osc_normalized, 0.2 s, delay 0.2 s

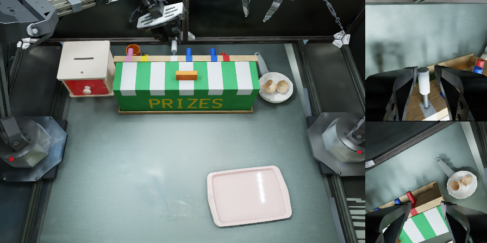R 299 -193 242, 1 1 -100, -45 -89 -1, 45. L 324 36 119, -3 -43 -90, -6 -90 44, 24. Camera -289 26 770, 44 -1 -90, -2 -100 1

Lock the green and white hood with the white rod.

[0.000, 0.000, 0.000, 0.000, 0.000, 0.000, -0.42, -0.051, 0.056, -0.017, 0.000, 0.000, 0.000, 0.27]
